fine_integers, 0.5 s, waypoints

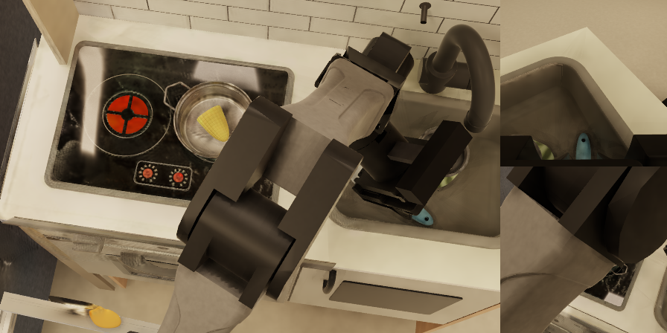R 357 -279 -37, -36 -71 -61, -88 48 -4, 32. Camera 98 -115 876, 29 4 -96, 14 -99 0
35684,-27938,-3726,11502,-19873,6203,3217

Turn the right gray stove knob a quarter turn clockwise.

34868,-21830,6580,14766,-21522,7093,3200
